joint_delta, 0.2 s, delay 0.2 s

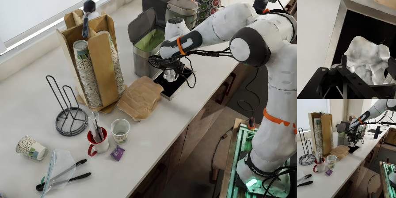R joints -37 26 2 -111 -1 137 56, 506 -354 91, -1 2 -100, 100 -1 -1, 66. Camera 278 530 1026, 23 -57 -79, -93 -38 0

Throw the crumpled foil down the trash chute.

R500522497518498516500522
